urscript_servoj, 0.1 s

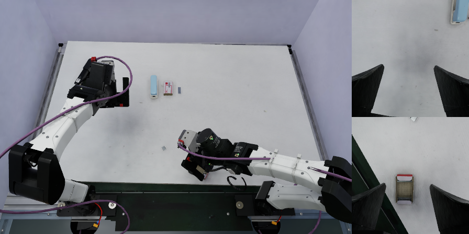R joints 58 66 33 -18 -3 -3, 142 -71 64, 30 55 -78, 88 -47 1, 84. L joints -15 80 63 -34 -9 -14, 347 238 149, 65 1 -76, 4 -100 2, 94. Camera -175 12 948, 49 -1 -87, 0 -100 1
servoj([1.0107, 1.1488, 0.5784, -0.3103, -0.0489, -0.0539]) # right
rq_move(29) # right
servoj([-0.2699, 1.4039, 1.1066, -0.5910, -0.1621, -0.2498]) # left
rq_move(1) # left

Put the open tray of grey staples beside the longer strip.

servoj([1.0198, 1.1722, 0.5747, -0.3053, -0.0422, -0.0391]) # right
servoj([-0.1882, 1.2998, 1.0728, -0.6511, -0.0974, -0.1533]) # left
